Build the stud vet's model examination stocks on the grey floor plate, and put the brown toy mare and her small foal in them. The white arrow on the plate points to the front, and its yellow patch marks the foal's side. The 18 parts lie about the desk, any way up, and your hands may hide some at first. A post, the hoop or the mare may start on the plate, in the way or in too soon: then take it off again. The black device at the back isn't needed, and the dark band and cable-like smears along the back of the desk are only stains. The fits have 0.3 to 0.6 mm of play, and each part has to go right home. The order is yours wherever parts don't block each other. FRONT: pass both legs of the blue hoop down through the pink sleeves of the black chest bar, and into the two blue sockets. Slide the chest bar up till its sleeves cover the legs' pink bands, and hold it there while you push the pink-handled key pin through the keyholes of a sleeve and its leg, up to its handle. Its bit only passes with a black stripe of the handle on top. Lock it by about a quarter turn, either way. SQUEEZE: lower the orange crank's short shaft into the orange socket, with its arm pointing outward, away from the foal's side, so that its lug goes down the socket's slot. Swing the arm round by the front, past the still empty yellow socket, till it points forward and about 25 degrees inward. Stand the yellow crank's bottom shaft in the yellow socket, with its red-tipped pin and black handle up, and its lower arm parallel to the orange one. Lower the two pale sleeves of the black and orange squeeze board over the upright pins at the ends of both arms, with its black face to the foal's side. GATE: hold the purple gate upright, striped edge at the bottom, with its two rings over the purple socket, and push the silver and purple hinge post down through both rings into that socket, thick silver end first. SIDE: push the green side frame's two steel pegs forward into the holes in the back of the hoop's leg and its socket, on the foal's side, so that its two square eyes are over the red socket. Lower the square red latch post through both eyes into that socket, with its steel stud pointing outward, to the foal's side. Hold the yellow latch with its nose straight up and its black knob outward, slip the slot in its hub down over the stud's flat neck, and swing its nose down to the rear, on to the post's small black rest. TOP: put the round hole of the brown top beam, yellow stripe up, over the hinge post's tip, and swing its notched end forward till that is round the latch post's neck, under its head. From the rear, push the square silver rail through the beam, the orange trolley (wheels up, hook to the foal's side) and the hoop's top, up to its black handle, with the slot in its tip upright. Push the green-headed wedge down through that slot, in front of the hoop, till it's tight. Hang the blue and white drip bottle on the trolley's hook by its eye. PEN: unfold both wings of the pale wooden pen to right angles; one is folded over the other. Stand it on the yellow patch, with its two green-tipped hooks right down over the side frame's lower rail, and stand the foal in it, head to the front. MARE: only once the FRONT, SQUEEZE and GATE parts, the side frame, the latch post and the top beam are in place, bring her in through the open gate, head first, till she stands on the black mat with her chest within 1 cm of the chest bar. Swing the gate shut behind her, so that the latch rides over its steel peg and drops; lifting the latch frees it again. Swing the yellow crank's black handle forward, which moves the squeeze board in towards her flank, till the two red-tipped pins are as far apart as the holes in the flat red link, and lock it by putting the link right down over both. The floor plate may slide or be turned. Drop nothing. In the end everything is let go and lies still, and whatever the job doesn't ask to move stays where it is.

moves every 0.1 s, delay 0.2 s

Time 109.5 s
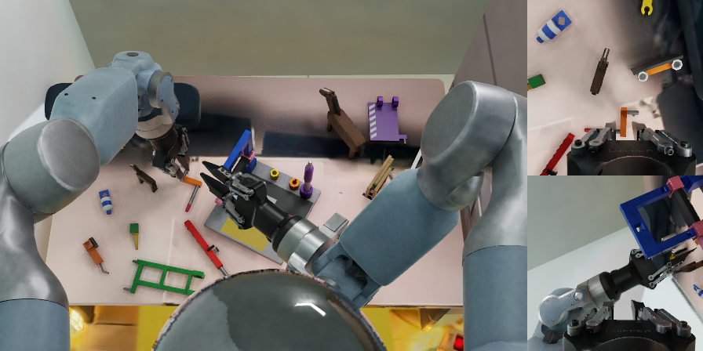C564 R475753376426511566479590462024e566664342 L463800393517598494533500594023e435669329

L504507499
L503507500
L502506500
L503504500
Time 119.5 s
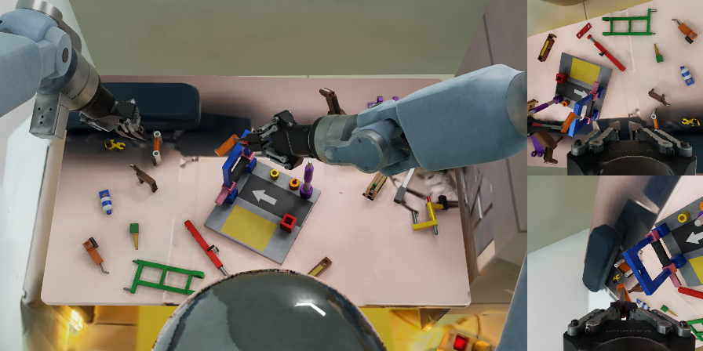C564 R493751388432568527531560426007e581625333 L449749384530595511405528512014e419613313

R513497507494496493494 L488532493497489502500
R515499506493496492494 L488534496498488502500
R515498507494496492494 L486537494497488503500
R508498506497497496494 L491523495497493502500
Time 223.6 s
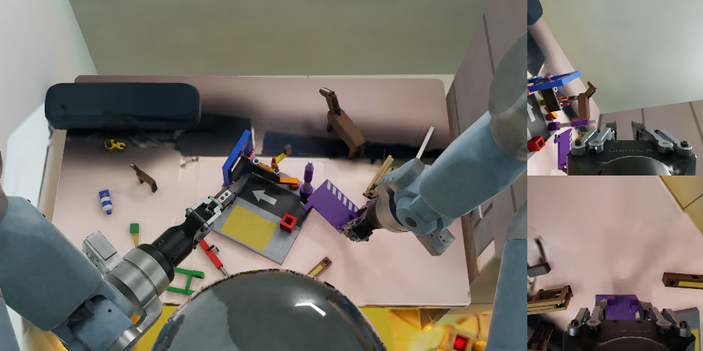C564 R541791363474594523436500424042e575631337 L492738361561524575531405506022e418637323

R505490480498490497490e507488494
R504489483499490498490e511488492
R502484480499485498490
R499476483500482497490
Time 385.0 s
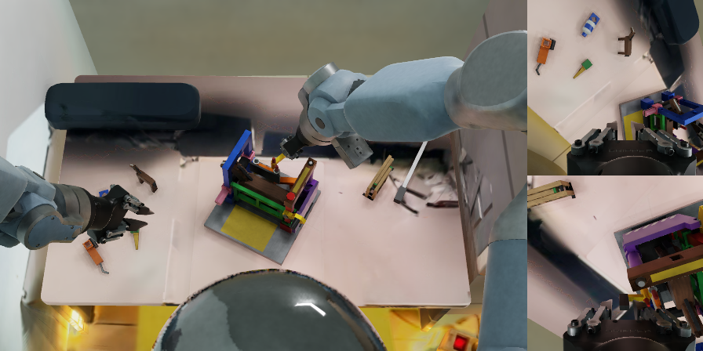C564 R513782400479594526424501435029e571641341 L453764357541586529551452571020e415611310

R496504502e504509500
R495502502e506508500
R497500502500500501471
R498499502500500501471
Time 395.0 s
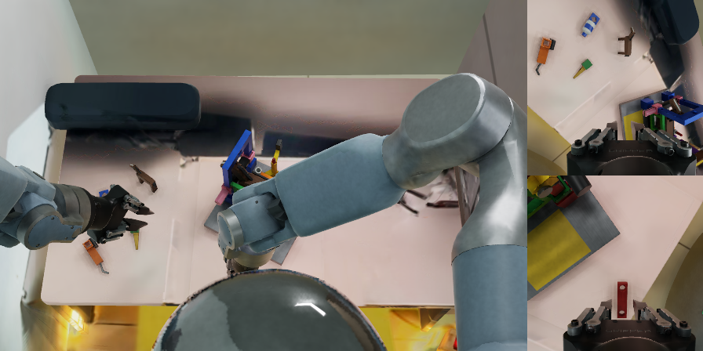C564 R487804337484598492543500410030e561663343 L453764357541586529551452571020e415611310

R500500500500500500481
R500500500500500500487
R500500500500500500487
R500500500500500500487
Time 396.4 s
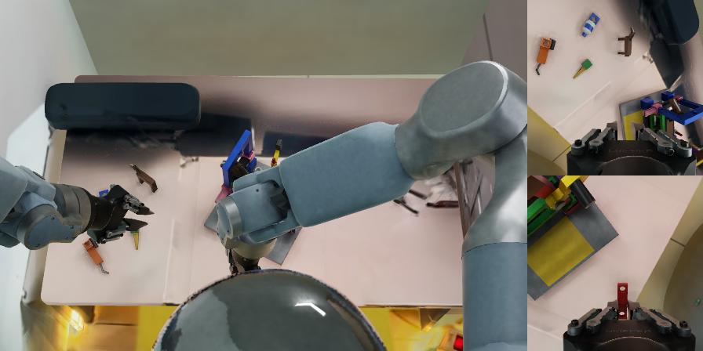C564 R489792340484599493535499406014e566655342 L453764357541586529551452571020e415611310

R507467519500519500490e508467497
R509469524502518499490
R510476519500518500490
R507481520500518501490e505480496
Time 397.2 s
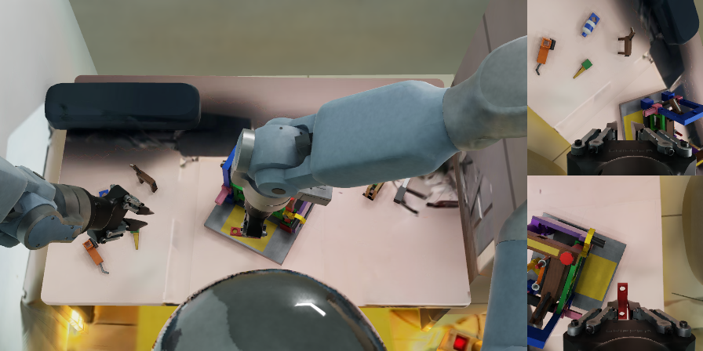C564 R494774356483599503480500402014e574641340 L453764357541586529551452571020e415611310

R509500521500519500490e488483501
R511499524502518499490
R512500523501519499490
R510501520500519500490e492492501
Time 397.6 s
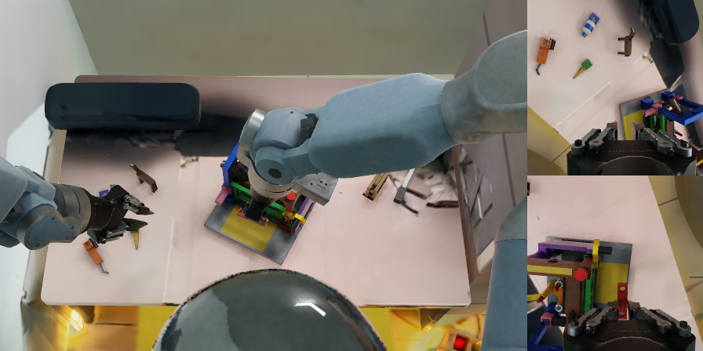C564 R497774364484598508454500411014e573639340 L453764357541586529551452571020e415611310

R508500522500519500490e488490501
R512499524501518498490
R511500523501519499490
R509502521501519500490
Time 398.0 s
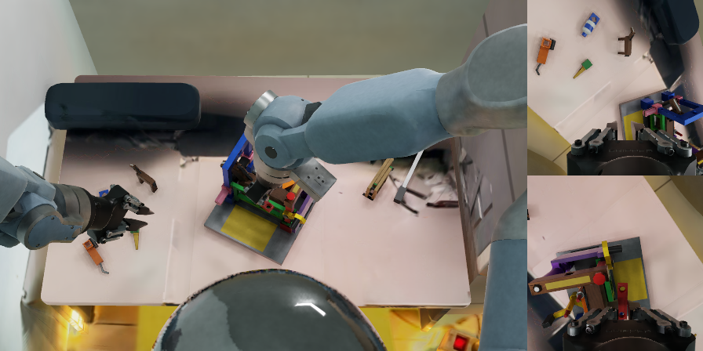C564 R500774372487599511431499428014e571638340 L453764357541586529551452571020e415611310

R508503521501519500490
R508503521500519500490e494504502
R507504519500517500490e494505502
R508504518501514499490
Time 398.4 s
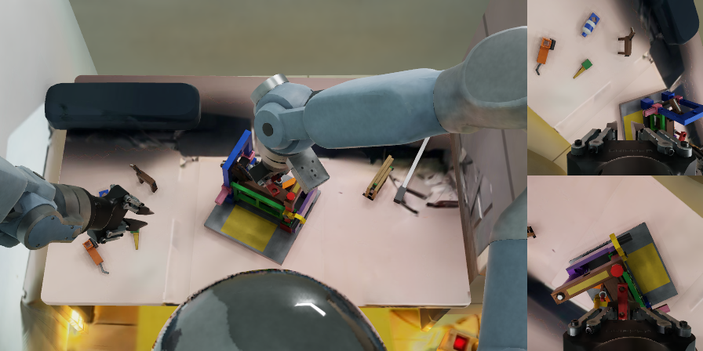C564 R503775380491599514413499450013e570640340 L453764357541586529551452571020e415611310

R506504513500512500490
R501502508500506500490
R502501507501505500490
R502502506500506500490
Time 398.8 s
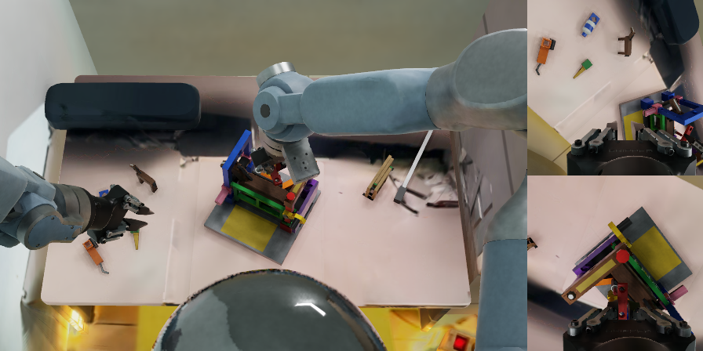C564 R505776386494598517406500465013e569642341 L453764357541586529551452571020e415611310

R503502506500506500490
R503501507500506500490e504509500
R501501505500506500490e504510500
R502502506500506500490
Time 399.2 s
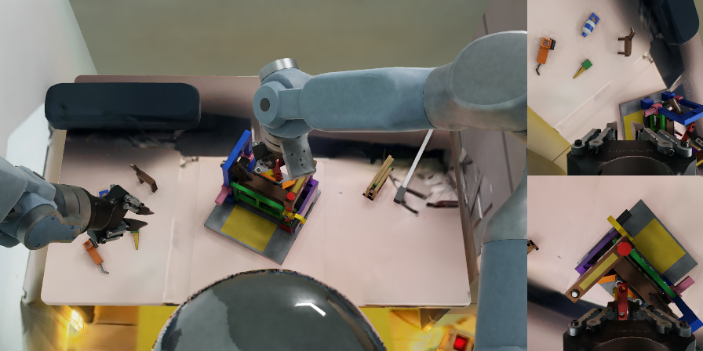C564 R506777388495598517404500472013e569643341 L453764357541586529551452571020e415611310

R502501505500504500490
R501500503
hold
hold
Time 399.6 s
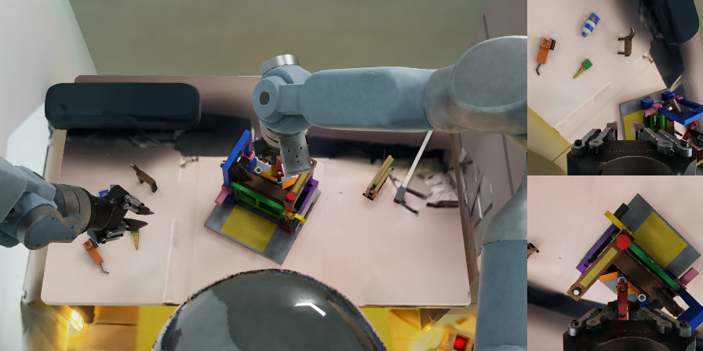C564 R507777390496598517403500478013e570646341 L453764357541586529551452571020e415611310

hold
R500501500
R500502500
R501503500500501499490
R501503500
R501503499
R501502500e505507500
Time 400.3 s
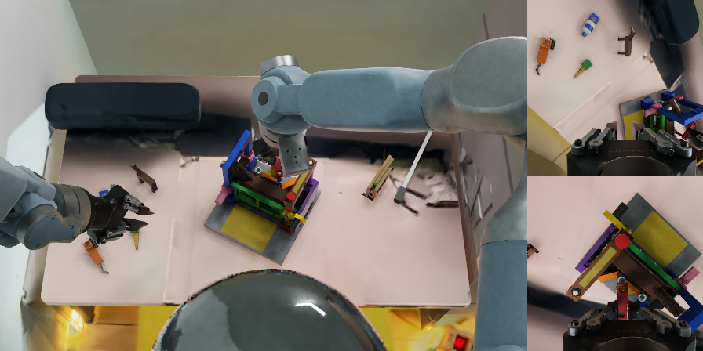C564 R507778390497598517402501479013e569647342 L453764357541586529551452571020e415611310

R501503500e505509500
R501505500
R502506500
R501506500
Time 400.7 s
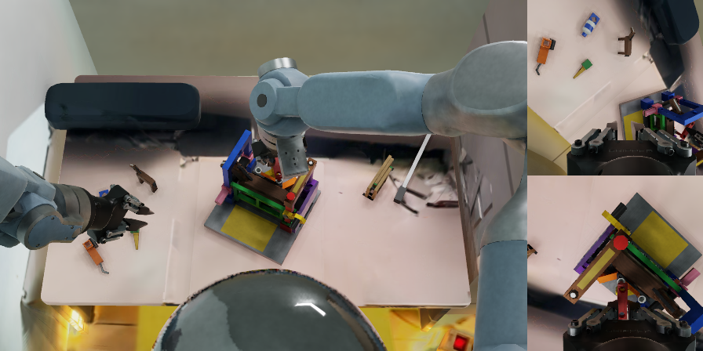C564 R507780389497598517402501479013e570649342 L453764357541586529551452571020e415611310

R500507500
R500507500
R501507500
R501507500e503510500
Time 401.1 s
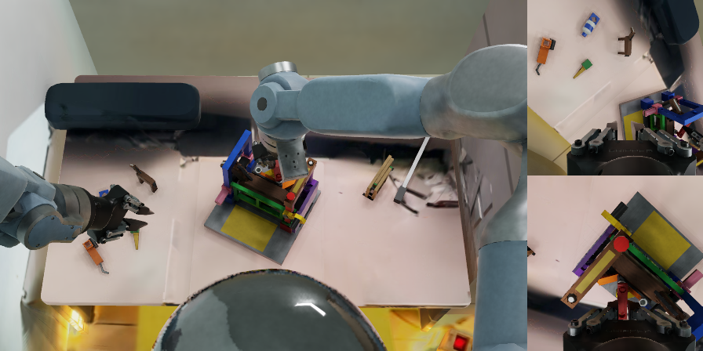C564 R507782389497598517402501479014e570651342 L453764357541586529551452571020e415611310

R501507500e504511499
R501506500
R501503500
R500500500
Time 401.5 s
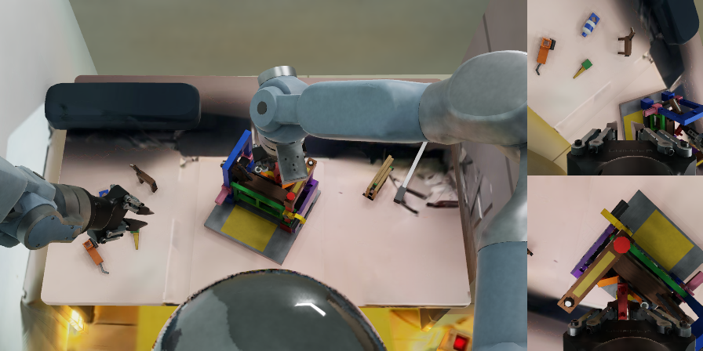C564 R507784390497598517402501479014e570653342 L453764357541586529551452571020e415611310

hold
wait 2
R500500500500500500514 L513492497506501498527
R500500500500500500510 L525484494512503496527
R500500500500500500508 L523488490508503496519
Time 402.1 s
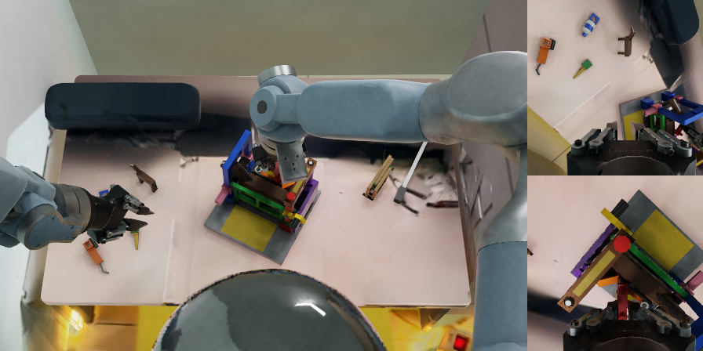C564 R507784390497598517402501479014e570653342 L454762358541585533552448568028e415611310

R501487498 L523488490508502496505
R502475496500499500500 L528483493512502495500
R502477499 L523488490508502496500
R513483503498493498540 L522489490508503496500e510501506
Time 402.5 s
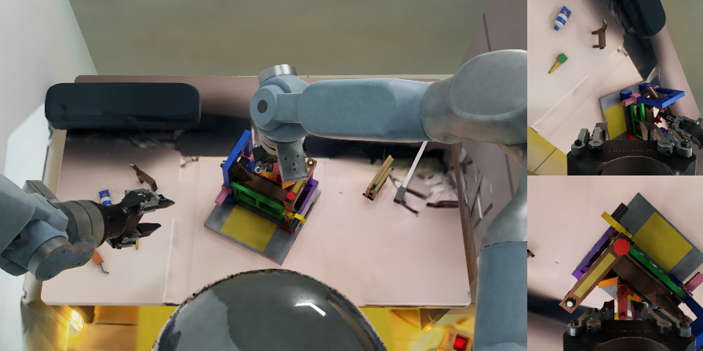C564 R507778389497598517402501478022e572650341 L466756356547576545551435556047e414611309

R526484506496488496540 L528484492512503495500e513504509
R523486511498492498540 L520492488507503497500
R524488510497492498540 L521492488507503496500
R529487508496487496538 L526485492511503495500
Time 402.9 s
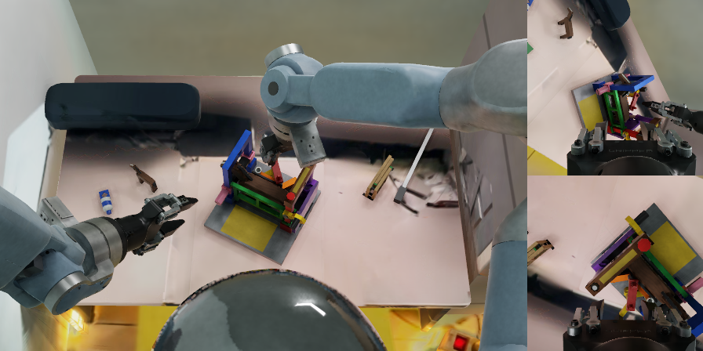C564 R513773391498599514406503467063e575645340 L474751354552567552550426546047e416612311

R527488512498491497526e496480498 L523489489507502496500e512508510
R526488510497491497511e481467500 L523489490508502496500e516510513
R534487510496486494500 L526486491512503496500
R530488511498490495500 L521491490508503496500
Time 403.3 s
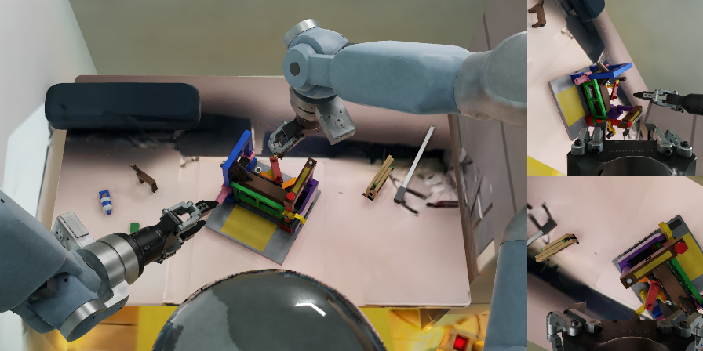C564 R521769393499600507413503451102e573638339 L482745353557555561547417531047e417616314

R532492506497491494500 L523490490508503495500
R535496499494488493500e469482499 L527484492512503495500e515521514
R529496502497491494500 L522490490507502496500e520514513
R528501496497493494500 L510499493
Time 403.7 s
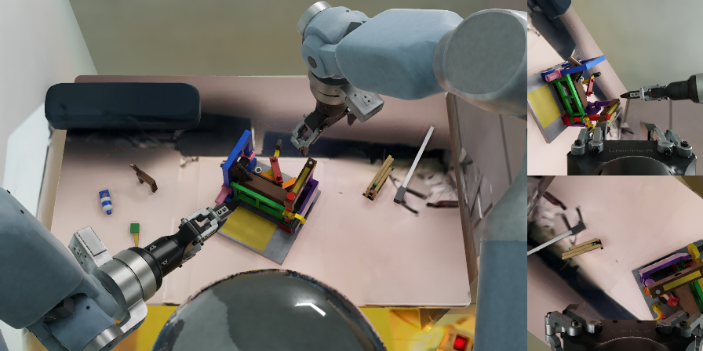C564 R533767394506600501423505436102e563629339 L492738351562541567543411515047e420622318

R529508486494491493500 L502500498
R526509485494492493500
R523513483495494493500
R523516480495494493500e486505502 Le508500502
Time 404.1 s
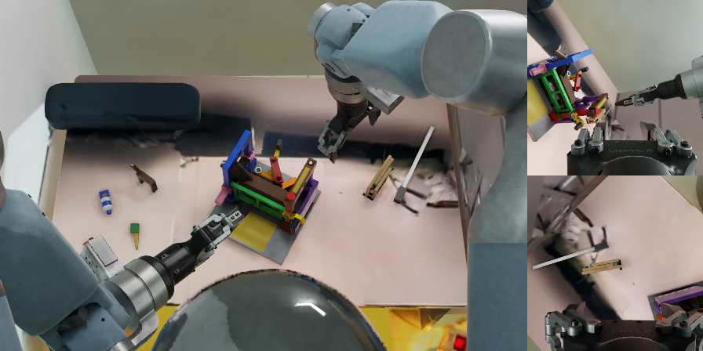C564 R543769392515599496432507427102e557628339 L495738349563540566542410514047e424624321

R524520474494494493500e484507503 Le508499502
R525522478496493496500
R526525482498493499500
R525524482498495501500
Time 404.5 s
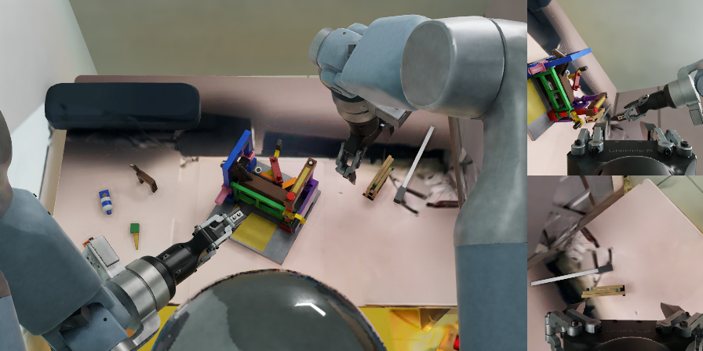C564 R552776385523597493440509421102e554630340 L495738349563540566542410514047e425624321

R518519495502497507500
R511514508506498513500
R509507507504499509500
R506504506504500508500
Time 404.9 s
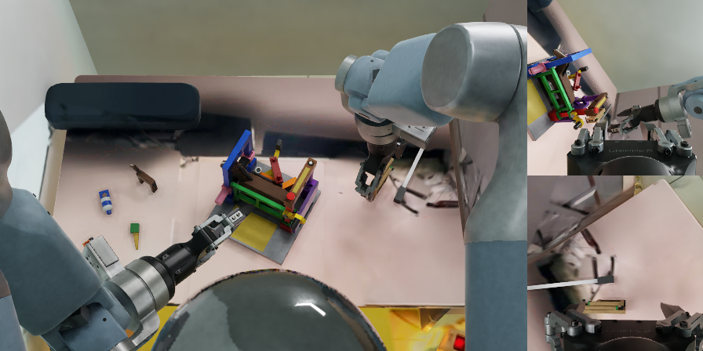C564 R558784384513599498444505417102e561633340 L495738349563540566542410514047e425624321

R500504511505500510500
R505504510504501509500
R502503506502500505500
R502502505502500504500e517504497
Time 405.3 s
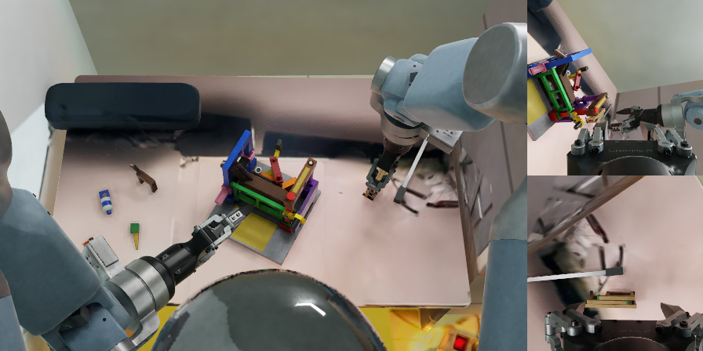C564 R559786388499600504444502417102e571634339 L495738349563540566542410514047e425624321

R500502506503500506500e518504496
R502502506503500506500
R502502504502500505500
R503502504502500504500
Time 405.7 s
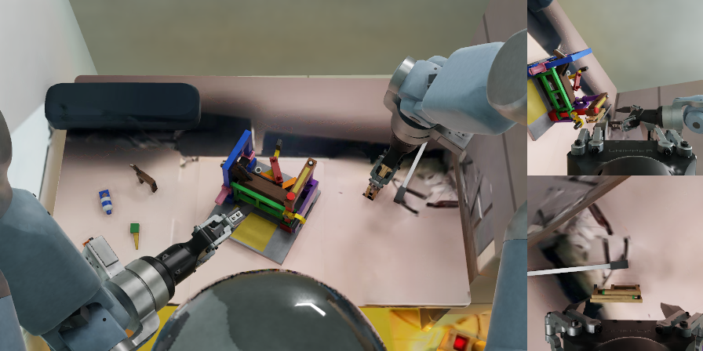C564 R558787391491599507444501417102e577635338 L495738349563540566542410514047e425624321

R503503505502500504500
R501502504502500504500
R502501502
hold
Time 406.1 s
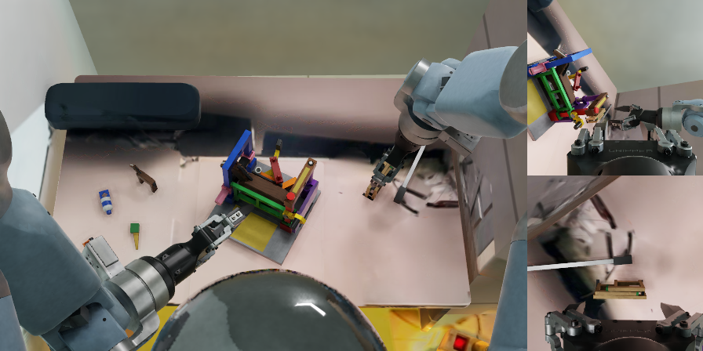C564 R559788393486599510444500417102e579637338 L495738349563540566542410514047e425624321

hold
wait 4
R498508501
R496515502
R496516502
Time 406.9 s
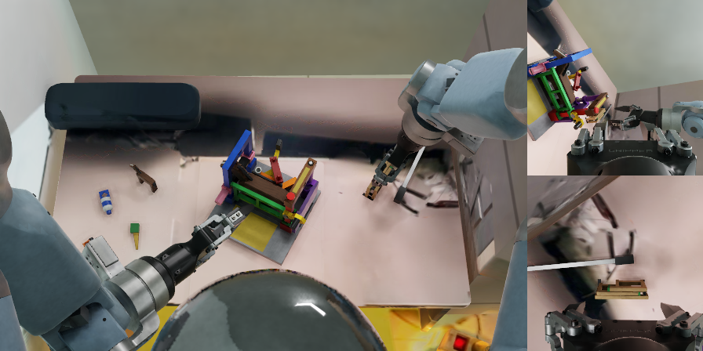C564 R559788393485598510444500417102e580638338 L495738349563540566542410514047e425624321

R497512503
R498510503
R498510502
R498508502
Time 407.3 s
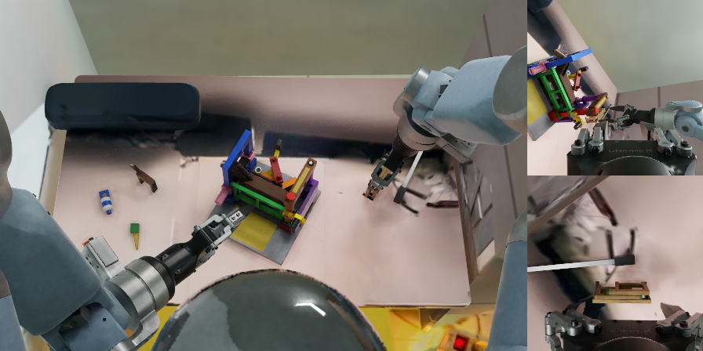C564 R558794393485598510444500417102e579643339 L495738349563540566542410514047e425624321

R498504502
R498503502
R498505502
R498507502
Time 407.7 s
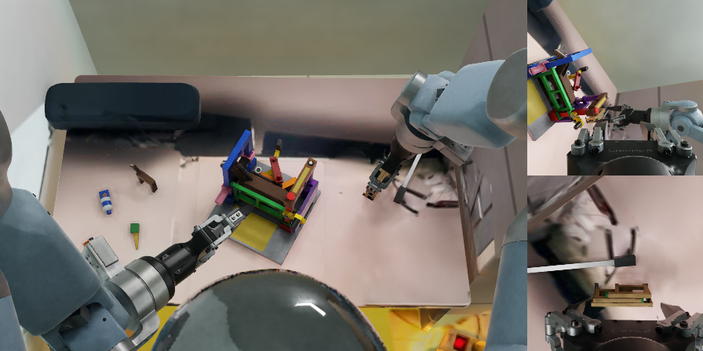C564 R557796394485598510444500417102e578645339 L495738349563540566542410514047e425624321

R498505502
R498503502
R498501501500500500460
R498501500500500500460
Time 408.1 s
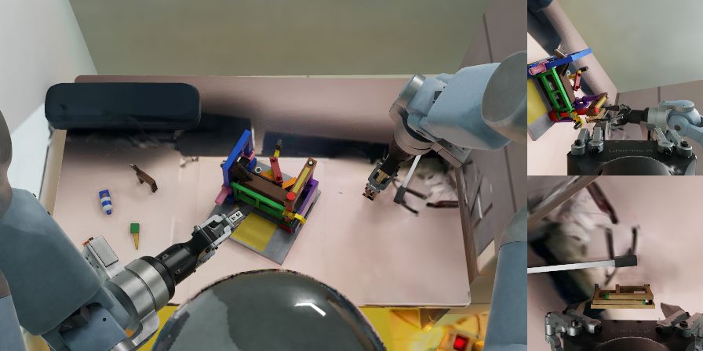C564 R557798394485598510444500417097e577647340 L495738349563540566542410514047e425624321

R498500500500500500460
R498500500500500500460
R499500500500499500460
R499500500500499500460
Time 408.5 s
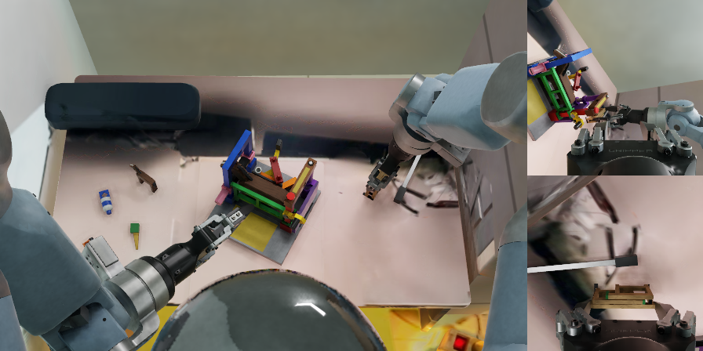C564 R557798394485598510444500417086e577647340 L495738349563540566542410514047e425624321

hold
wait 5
R500486500
R499471500500501500490
R494461498499506500490
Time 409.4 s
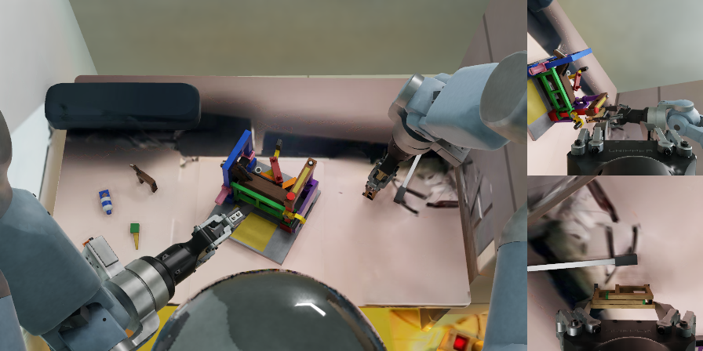C564 R557795394485598509445500417086e578643339 L495738349563540566542410514047e425624321

R489460493497511501490
R482457489496515503490
R478452488496517503490
R476452487496518503490
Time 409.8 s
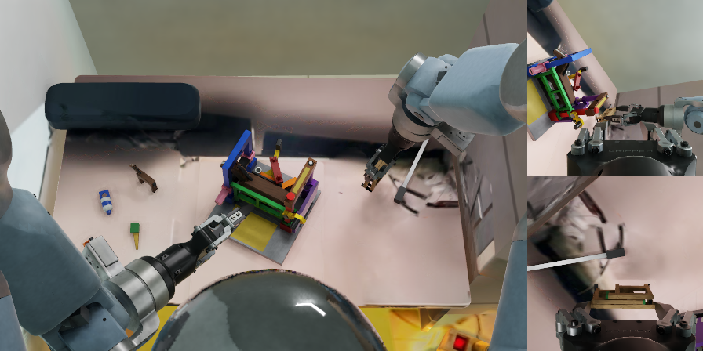C564 R554781391486599508433496426086e579632336 L495738349563540566542410514047e425624321

R475453486495518503490e496462486
R477463485495517503490e490468489
R480472487496517502490
R481485484495518502490
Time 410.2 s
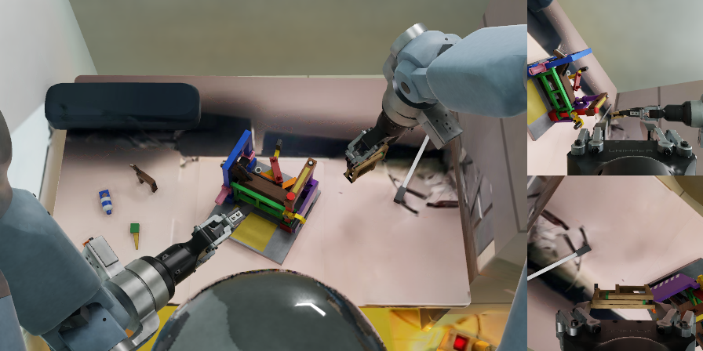C564 R544763386483598505416488447086e580619331 L495738349563540566542410514047e425624321

R478492485495517502490e485488499
R477497485494517502490e482491501
R481499486495517501490
R482499486495518501490
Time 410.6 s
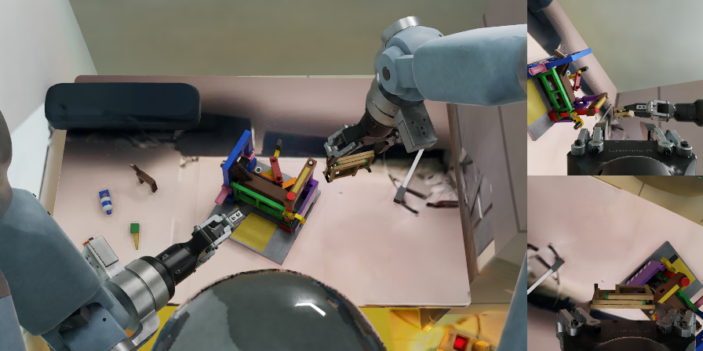C564 R535759380481598502405482474086e576613330 L495738349563540566542410514047e425624321

R479497485495518502490
R478495486495517503490
R478495485495517502490
R478494485495517502490e505498498
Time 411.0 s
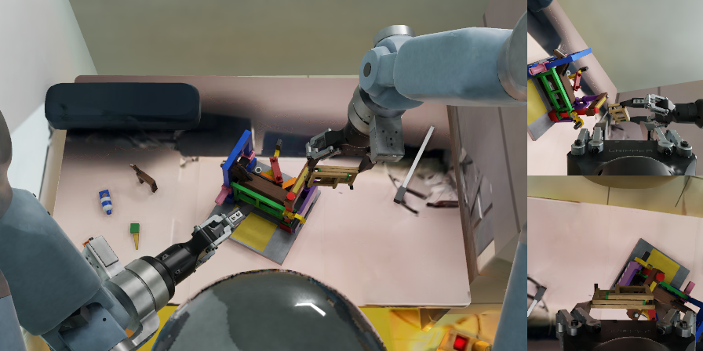C564 R528758374479598500402479502086e572611329 L495738349563540566542410514047e425624321

R477493485495517503490e509500497
R477492485495518503490
R477490485495517502490
R477486485495517503490
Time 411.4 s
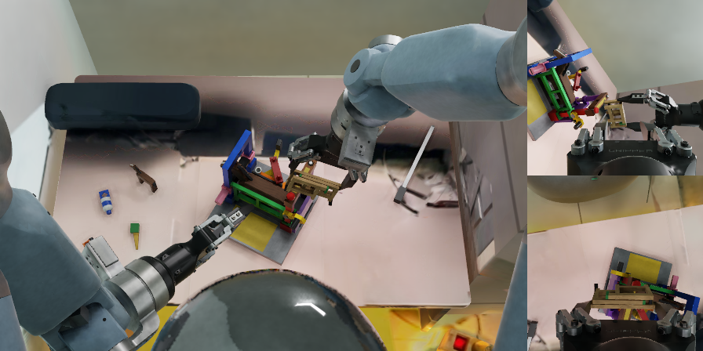C564 R520756369476597499407477530086e573610328 L495738349563540566542410514047e425624321

R477484485495517503490e509495494
R478483484495517502490e511495493
R476481484494518503490
R477480485495518503490
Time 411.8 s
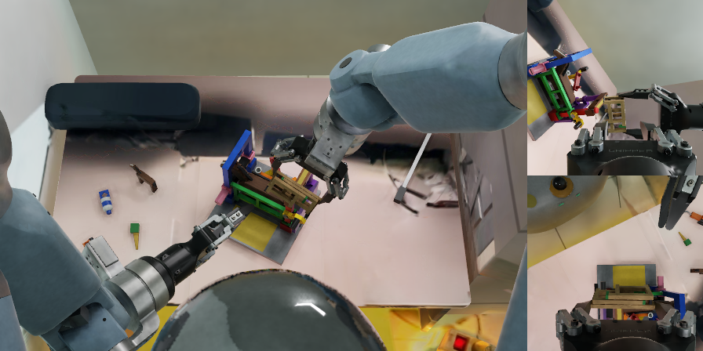C564 R512751363473596499420478555086e574607326 L495738349563540566542410514047e425624321

R478480486495517503490
R486488489497509502490
R495496495
R499499498
